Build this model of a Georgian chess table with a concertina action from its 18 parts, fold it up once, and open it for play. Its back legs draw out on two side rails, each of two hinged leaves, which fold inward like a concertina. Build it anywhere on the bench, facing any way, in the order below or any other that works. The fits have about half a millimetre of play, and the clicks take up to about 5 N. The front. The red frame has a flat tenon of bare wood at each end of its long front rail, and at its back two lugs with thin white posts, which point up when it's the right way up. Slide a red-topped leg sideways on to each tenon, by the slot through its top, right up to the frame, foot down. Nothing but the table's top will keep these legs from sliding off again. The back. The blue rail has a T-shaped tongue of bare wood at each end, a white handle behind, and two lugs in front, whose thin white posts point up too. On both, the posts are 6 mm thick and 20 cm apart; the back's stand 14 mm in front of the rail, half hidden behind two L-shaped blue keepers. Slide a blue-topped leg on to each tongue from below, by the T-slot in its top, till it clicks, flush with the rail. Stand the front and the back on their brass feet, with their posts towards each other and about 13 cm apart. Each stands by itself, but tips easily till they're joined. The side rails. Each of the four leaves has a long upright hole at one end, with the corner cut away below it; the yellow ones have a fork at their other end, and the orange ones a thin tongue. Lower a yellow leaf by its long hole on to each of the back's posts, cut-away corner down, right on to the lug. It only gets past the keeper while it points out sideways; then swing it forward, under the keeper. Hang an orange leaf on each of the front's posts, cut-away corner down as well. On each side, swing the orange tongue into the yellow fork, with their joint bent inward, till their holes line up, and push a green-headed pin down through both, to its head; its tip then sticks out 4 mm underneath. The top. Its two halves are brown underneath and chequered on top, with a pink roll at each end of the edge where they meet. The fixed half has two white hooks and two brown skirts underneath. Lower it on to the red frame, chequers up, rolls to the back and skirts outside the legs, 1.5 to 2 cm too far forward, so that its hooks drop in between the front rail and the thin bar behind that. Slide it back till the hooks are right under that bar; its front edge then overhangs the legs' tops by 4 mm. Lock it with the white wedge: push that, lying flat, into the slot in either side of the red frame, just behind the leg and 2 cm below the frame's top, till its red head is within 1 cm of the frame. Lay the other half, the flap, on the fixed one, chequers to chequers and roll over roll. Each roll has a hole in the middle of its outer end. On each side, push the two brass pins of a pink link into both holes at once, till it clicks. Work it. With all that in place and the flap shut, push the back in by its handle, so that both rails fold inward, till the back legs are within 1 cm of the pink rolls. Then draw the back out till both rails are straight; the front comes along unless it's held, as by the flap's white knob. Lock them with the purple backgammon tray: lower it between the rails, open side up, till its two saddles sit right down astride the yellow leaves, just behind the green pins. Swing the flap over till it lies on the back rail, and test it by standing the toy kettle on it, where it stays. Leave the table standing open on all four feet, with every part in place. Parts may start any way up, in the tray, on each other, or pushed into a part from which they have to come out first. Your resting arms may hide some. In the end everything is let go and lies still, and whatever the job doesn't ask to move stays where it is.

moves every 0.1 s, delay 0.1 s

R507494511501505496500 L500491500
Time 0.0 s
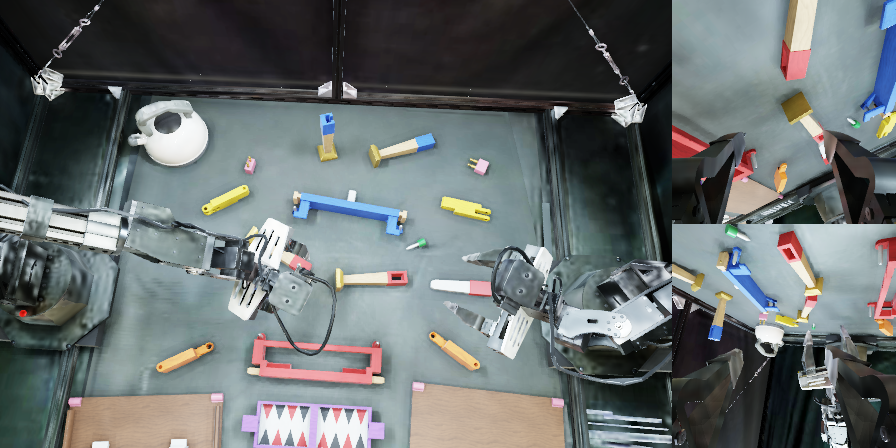C569 R548686301429557542457513411065 L490709308554584505541469586065

R515489523502510491500 L500481500
R521485527501513489500 L495468500499499500500
R523483524500512488500 L493455499498497499500
R520485518499510490500 L493457500498496499500
R519487513497507490500 L486461499498495500500
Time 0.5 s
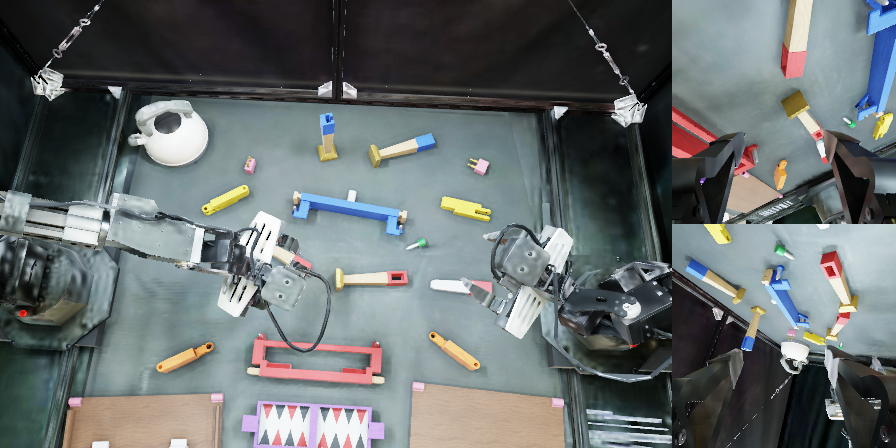C569 R556683310445565552450524417065 L486702308550586505541471586065

R520488509495506489500 L479463498497494501500
R522488507495505489500 L475462498496494502500
R515490505496504493500 L483472499497495501500
R515490501495502493500 L481473498497495501500
R518489499494501491500 L476473498497494502500
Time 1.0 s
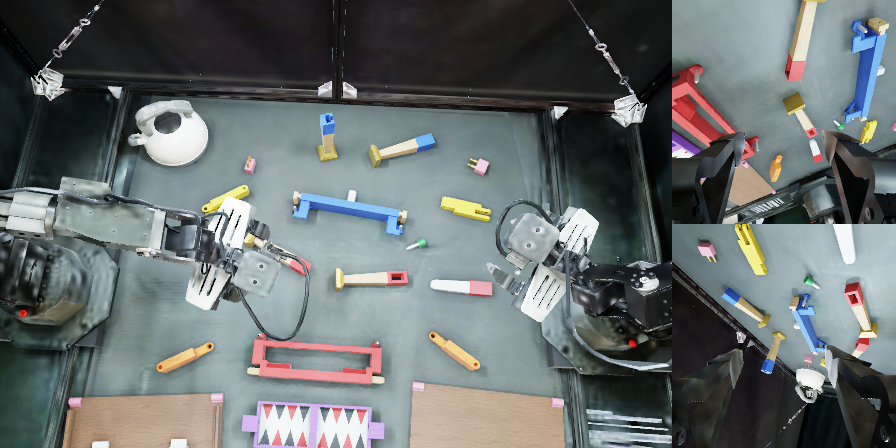C569 R565680314460575552449529419065 L476691308545589506535476590065

R521488498493501489500 L471469497496494502500
R515491498494502493500 L480476498497496501500
R514490496494500494500 L479478497497496501500
R516488493493497493500 L474477498497494502500
R519487491491496491500 L468474497496494502500
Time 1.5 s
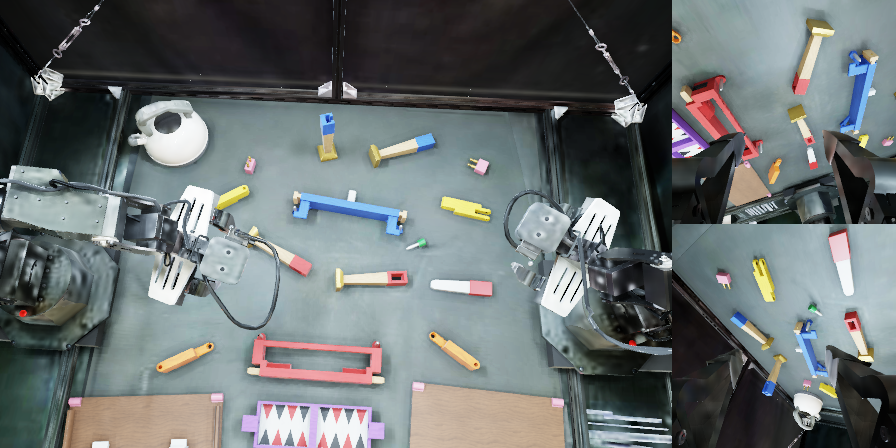C569 R574677313471584546454530416065 L463682308540592506529481594065

R514490494493498494500 L478480497497496501500
R513490492493498495500 L477482497497496502500
R514488489492495495500 L472482497497495503500
R517486487490494494500 L466479496497494503500
R512489491493496496500 L476483497497496502500
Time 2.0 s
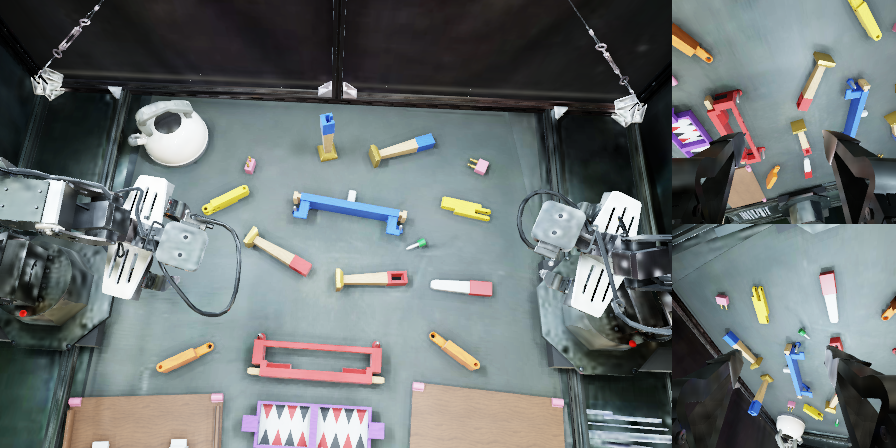C569 R582674310479591535463526411065 L450675307534594505523486596065

R511489490493495496500 L475485497497497502500
R512487487492493496500 L471485497497496503500
R515485485491492496500 L465483497497495503500
R510488489493494498500 L475487498498496503500
R510488488493493498500 L474488498498496503500
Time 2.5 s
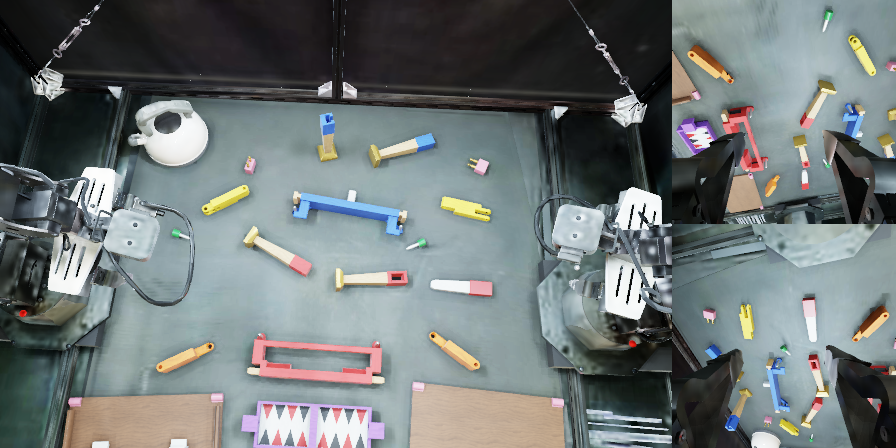C569 R588670305483596523474519405065 L436669307529596504517491598065

R511487486492492498500 L470488497497496503500
R513485484491490498500 L464486496497496503500
R509488488493493499500 L475490497498497503500
R508488488494493500500 L474491498498497503500
R509487487494492500500 L471491497498496503500
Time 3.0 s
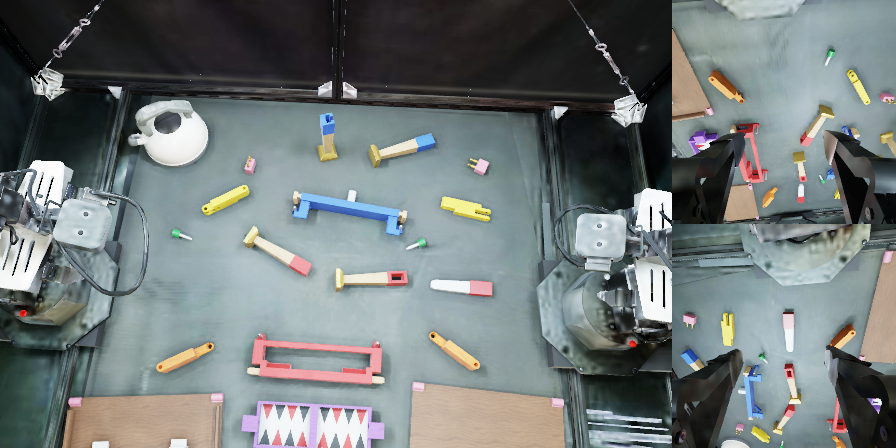C569 R594667300485598512486510401065 L422666306524597503512494599065

R510487486493490500500 L469491497498496503500
R508488488494492500500 L474492497498497503500
R504491492496496500500 L485494498499499502500
R501494495498498500500 L489495498499499502500
R499495496 L489495499499499502500
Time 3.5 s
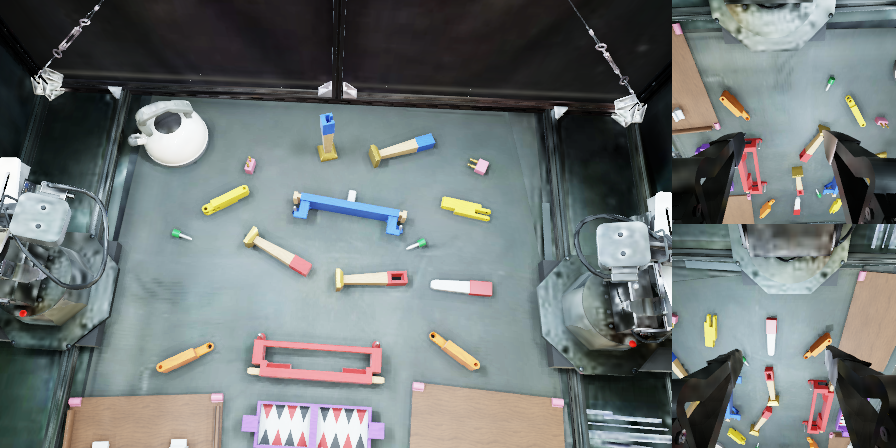C569 R597664297485599505496504400065 L410664306520598502508497600065

R498496497 L489495499
R498496497 L491495499499498501500
R497496498 L493496499
R498497498 L494496499
R498499499 L494496499499499501500
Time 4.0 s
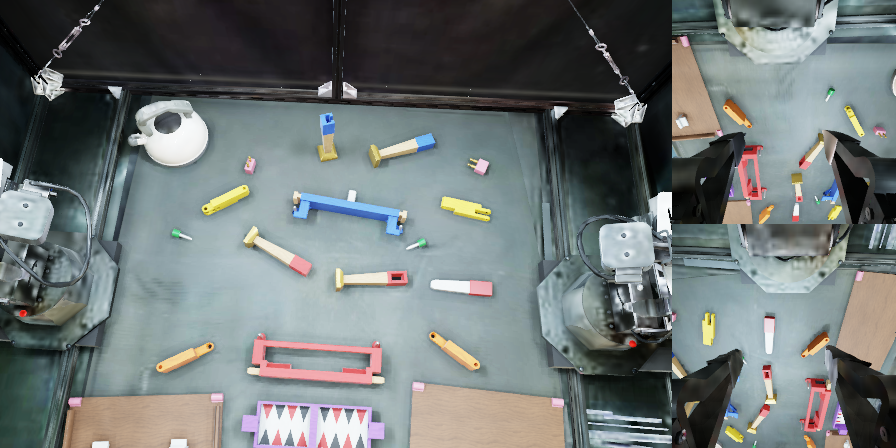C569 R597663296484599504497503400065 L405663306519598501507498600065

L494496499
L496496499499499502500
L499496499
L501497500
L502496500
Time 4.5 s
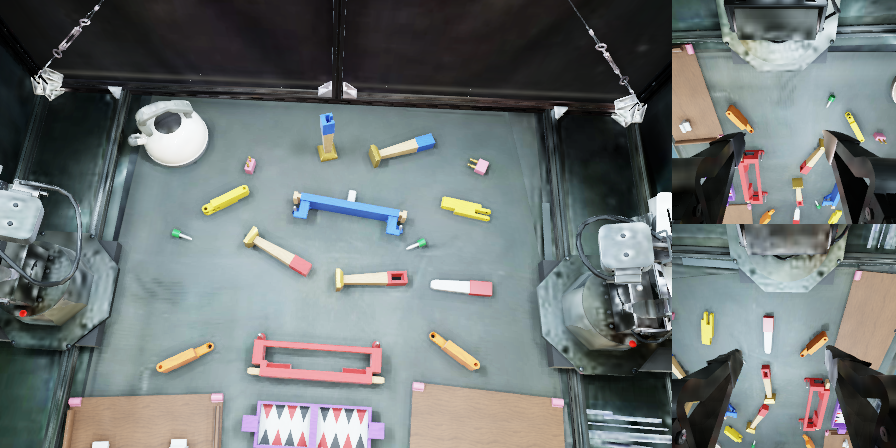C569 R597663296485599503498503400065 L402663306517599500507499600065

L503496500
L503496500
L503498500
L502499500
hold
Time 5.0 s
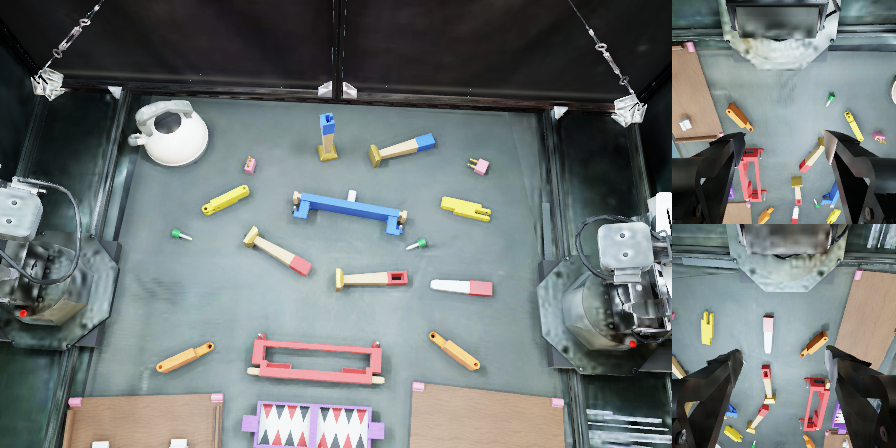C569 R597663296485599503497503400065 L402662306517598500506499600065

hold
hold
hold
hold
L515500497500500501481
L530499494499500501481
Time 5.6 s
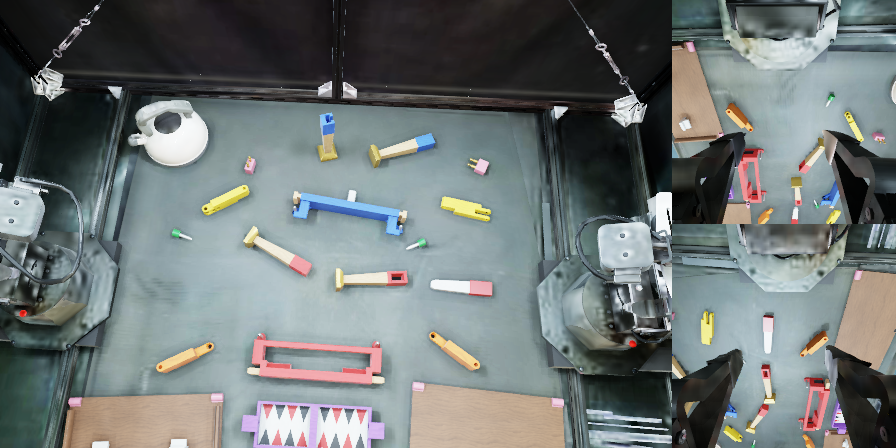C569 R597663296485599503498503400065 L403662306517599500505499600061

L528499494499500501489
L529501492
L533502489499500501500
L539503486
L529502490
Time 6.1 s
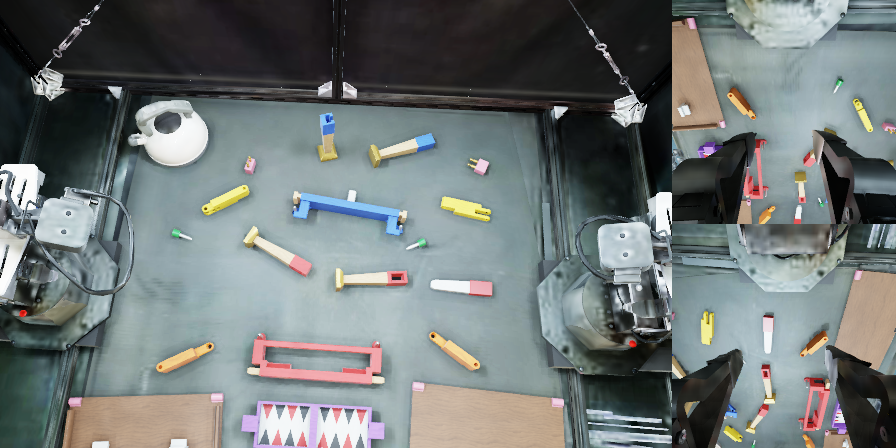C569 R597663296485599503498503400065 L417663302514599499505500600047

L528504488500501500500
L531506486499500501500
L536508483
L526505487
L525507485500501500500
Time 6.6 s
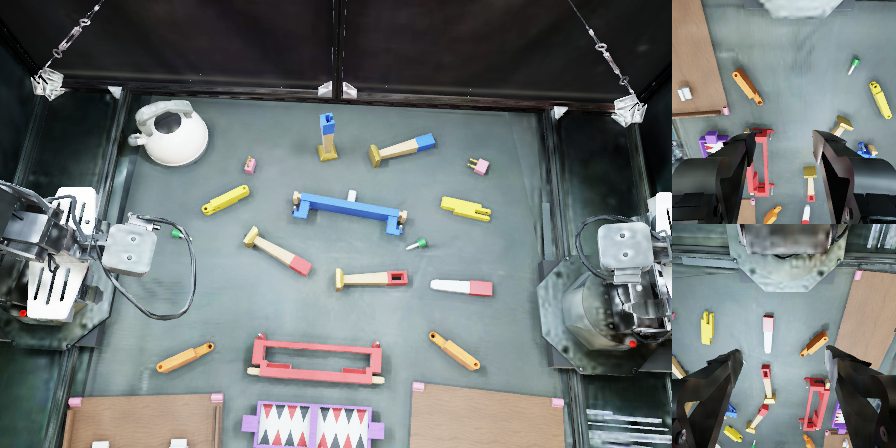C569 R597663296485599503498503400064 L430666296510599499505501600047

L527509482
L532512479499500500500
L523508484
L522509484499500499500
L523511481
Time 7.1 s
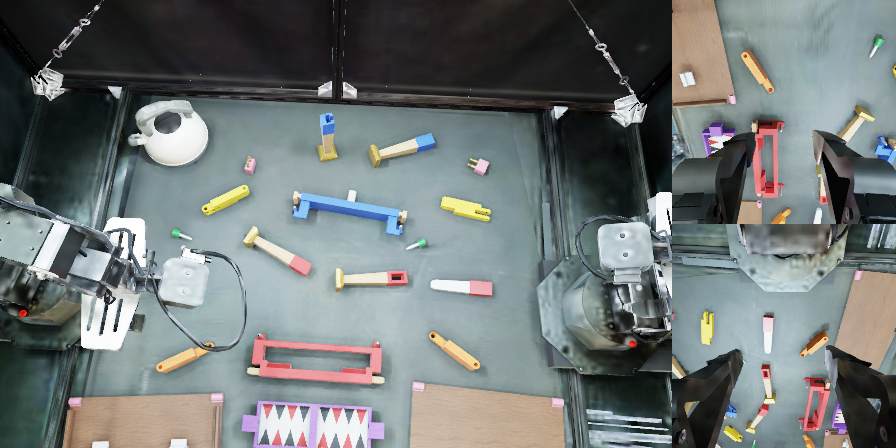C569 R597663296485599503498503400064 L442672289507600499505501600047

L527515476500501500500
L519509481
L518510481
L520513479499500498500
L523518475499500499500
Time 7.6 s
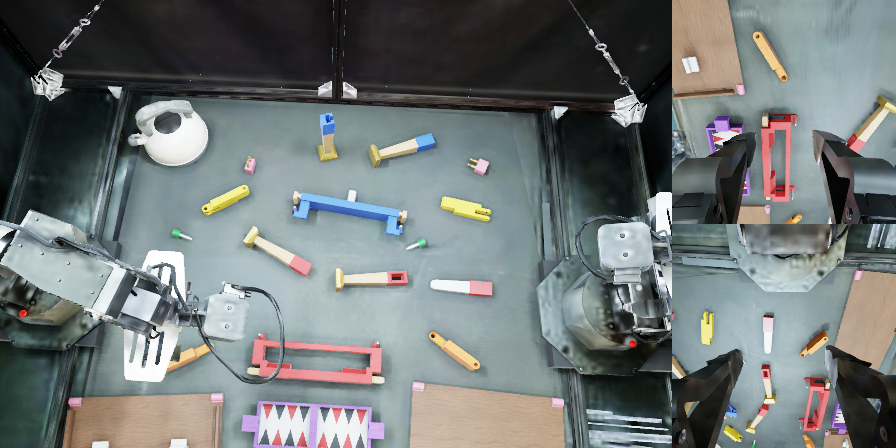C569 R597663296485599503498503400064 L451680281504600499506501600047

L517511481
L515511480
L516515478499500499500
L517518475
L512512480
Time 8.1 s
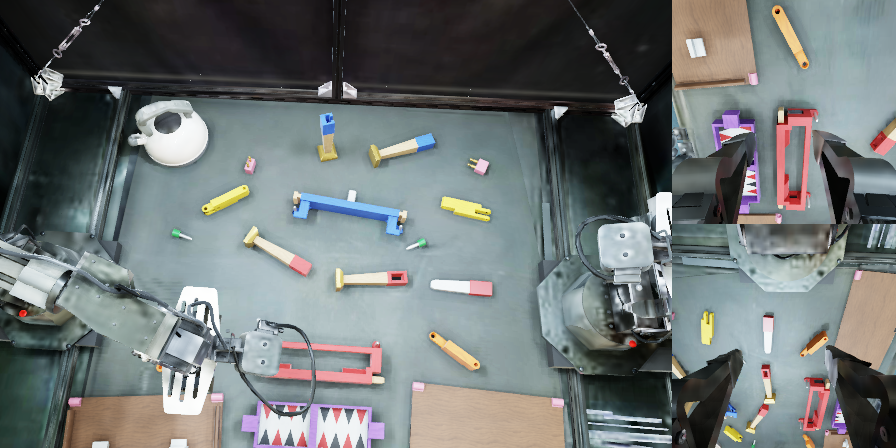C569 R597663296485599503498503400064 L459690272502600499506501600047

L510509482
L508507483499500498500
L507507485
L506504487
L505501488
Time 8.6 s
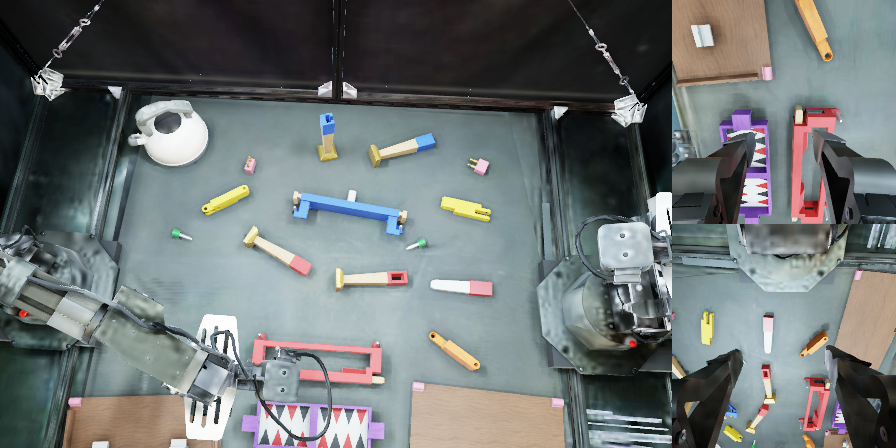C569 R597663296485599503498503400064 L463699266500600500506500600047

L504499490
L503497491
L503496492499500497500
L503496492
L503496491
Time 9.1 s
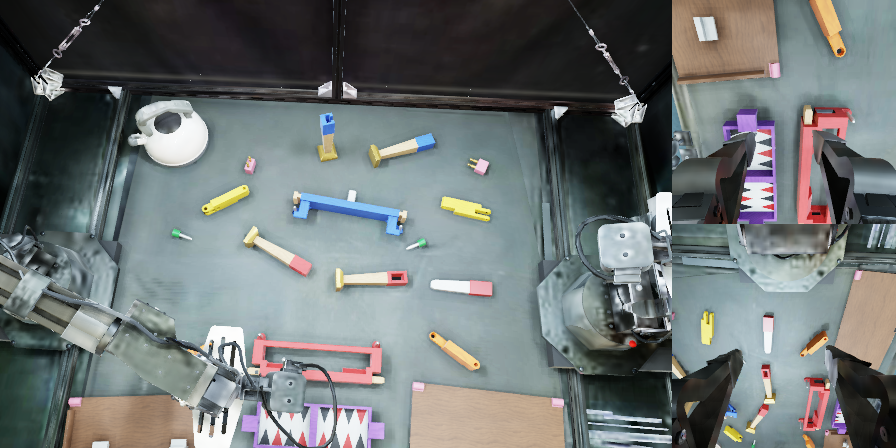C569 R597663296485599503498503400064 L465702263500600500506500600047

L502494493
L501491494
L501490496
L500490496
L500490496
L500489496
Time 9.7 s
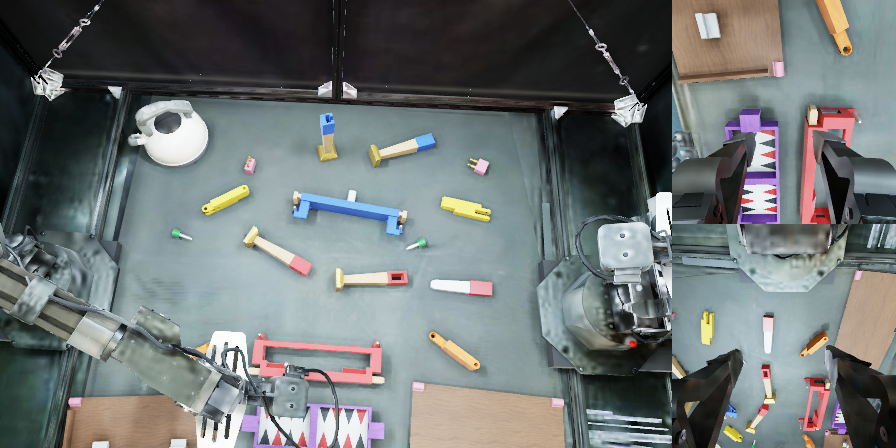C569 R597663296485599503498503400064 L465704262500600500506500600047

L501490497
L501492499
L500495500
L501497500
hold
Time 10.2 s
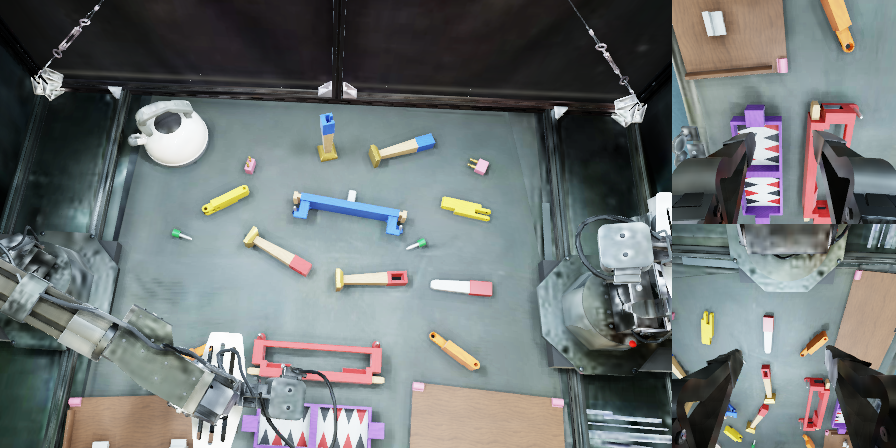C569 R597663296485599503498503400064 L465701261502600499506501600047

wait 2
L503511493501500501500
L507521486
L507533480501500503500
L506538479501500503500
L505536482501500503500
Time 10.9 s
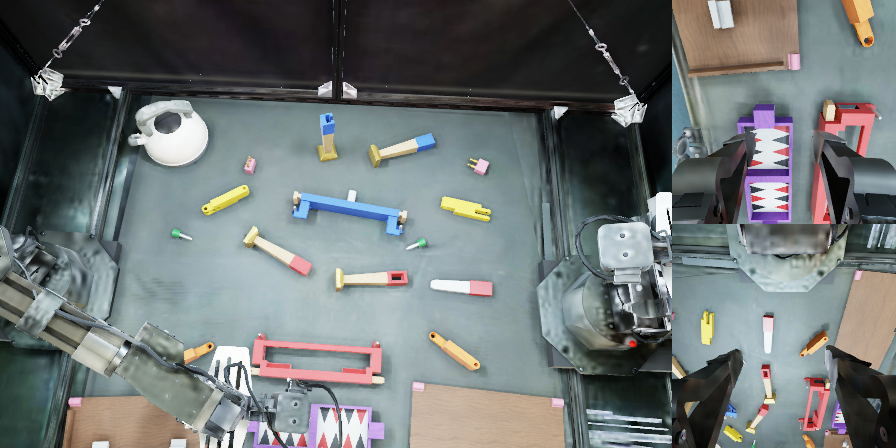C569 R597663296485599503498503400064 L467708256502600500505500600047

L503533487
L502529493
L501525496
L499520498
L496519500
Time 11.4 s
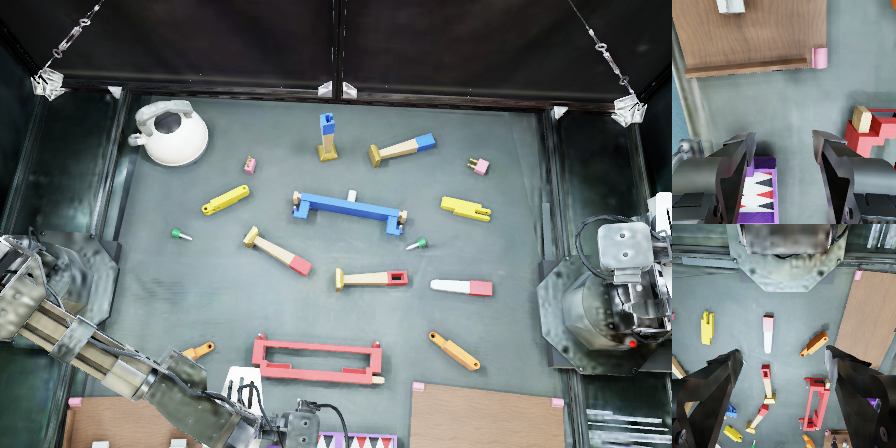C569 R597663296485599503498503400064 L470718251502600499506501600047

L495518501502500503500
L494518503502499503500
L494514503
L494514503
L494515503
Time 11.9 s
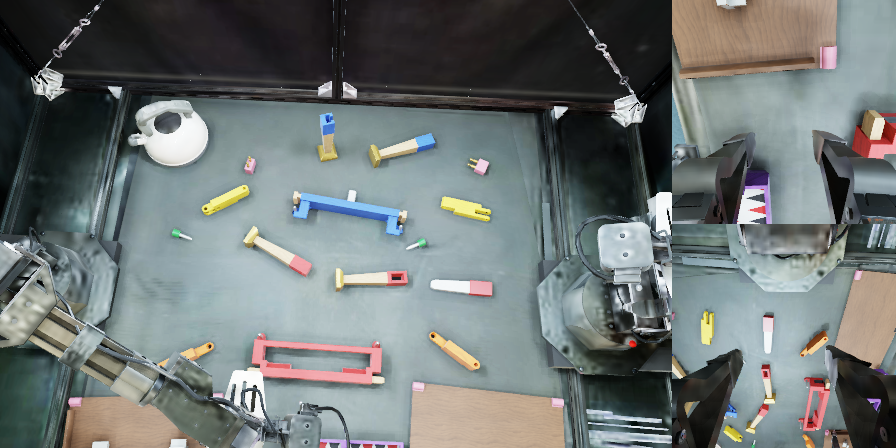C569 R597663296485599503498503400064 L470722251502600499505500600047

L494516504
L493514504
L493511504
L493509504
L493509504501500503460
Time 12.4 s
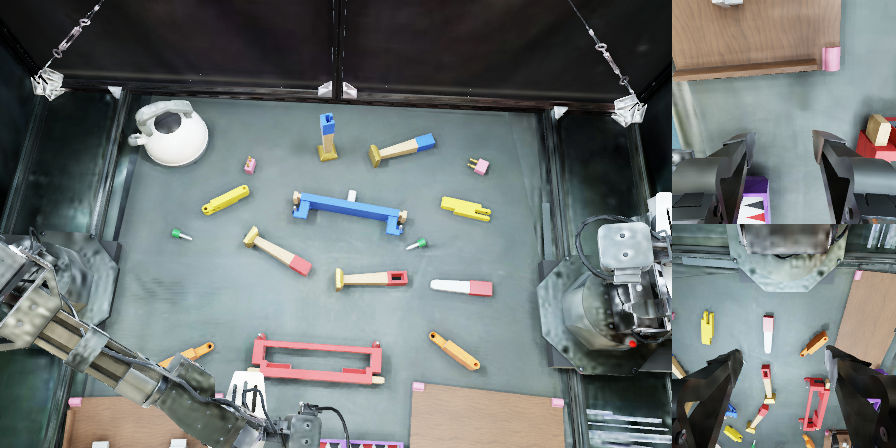C569 R597663296485599503498503400064 L470724251502600499505500600047

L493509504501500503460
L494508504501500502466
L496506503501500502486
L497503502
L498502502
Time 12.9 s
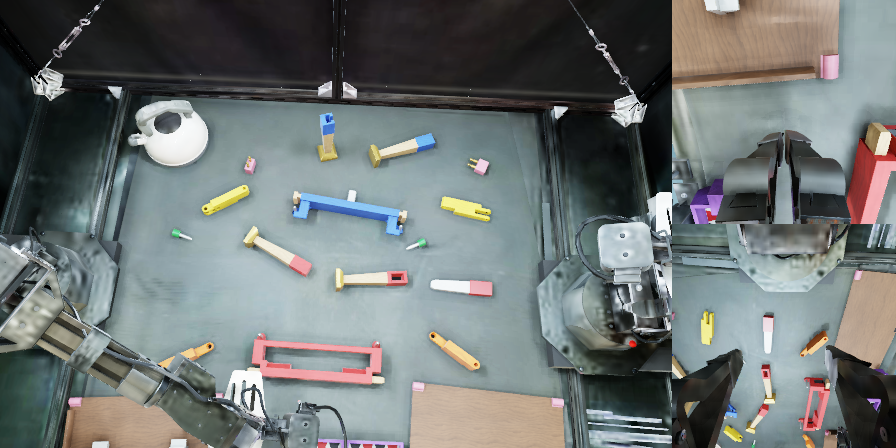C569 R597663296485599503498503400064 L469726251500600500505500600000

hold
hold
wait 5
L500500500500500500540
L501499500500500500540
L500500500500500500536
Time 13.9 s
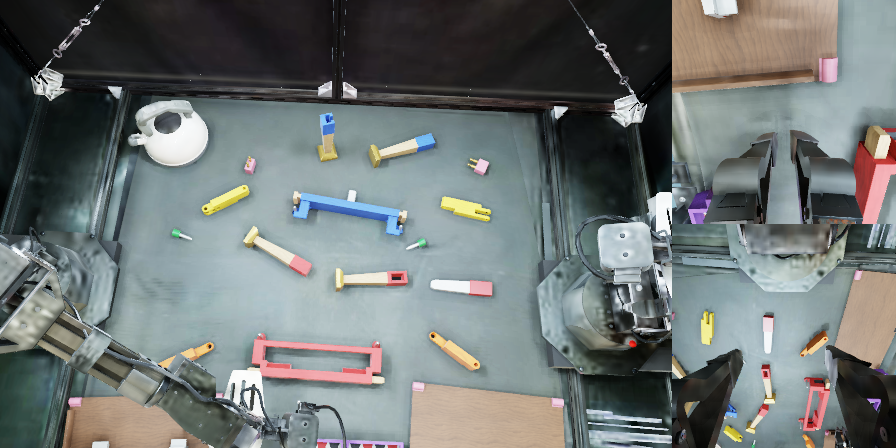C569 R597663296485599503498503400064 L468727251499600501505499600019

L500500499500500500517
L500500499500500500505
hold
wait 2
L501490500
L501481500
